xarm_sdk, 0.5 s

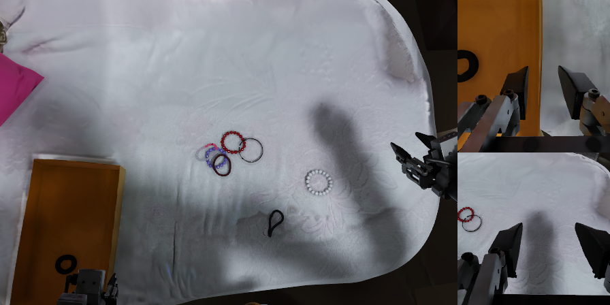R 426 -294 286, 77 27 -58, 34 -94 0, 53. L 229 315 54, 57 -4 -82, -12 -99 -4, 31. Camera 125 54 1104, 34 -2 -94, -5 -100 0
right.set_servo_cartesian([426.2, -293.7, 285.6, 179.6, -54.5, 20.1])
right.set_gripper_position(456)
left.set_servo_cartesian([228.6, 315.4, 54.4, -177.5, -34.7, -8.1])
left.set_gripper_position(269)

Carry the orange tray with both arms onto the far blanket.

right.set_servo_cartesian([430.6, -224.2, 266.0, 179.3, -52.8, 28.3])
right.set_gripper_position(428)
left.set_servo_cartesian([231.9, 317.4, 25.4, -177.4, -34.7, -8.1])
left.set_gripper_position(258)
